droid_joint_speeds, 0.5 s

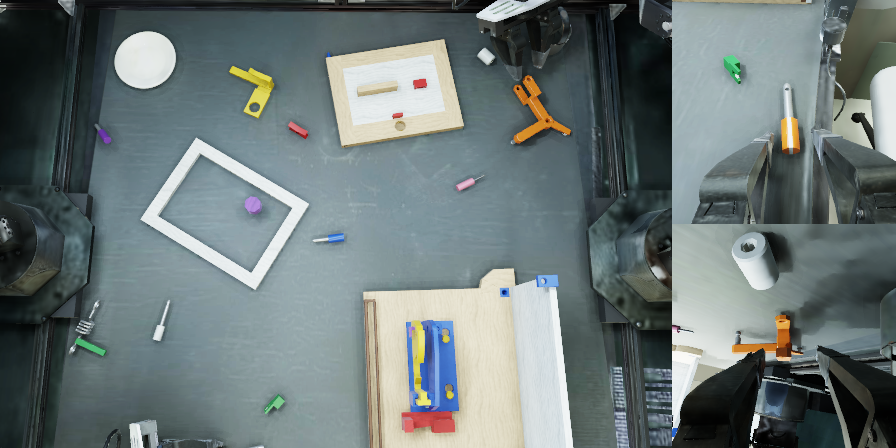R joints -63 38 -8 6 99 -9, 296 -289 44, -61 -21 -77, 52 -83 -19, 38. L joints -70 29 31 -101 -61 36, -286 168 17, 17 -85 -51, -98 -19 -1, 30. Camera -122 3 857, 20 0 -98, 1 -100 0

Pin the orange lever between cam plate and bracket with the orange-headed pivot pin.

[0.00, 0.00, 0.00, 0.00, 0.00, 0.00, 0.37, 0.00, 0.00, 0.00, 0.00, 0.00, 0.00, 0.50]
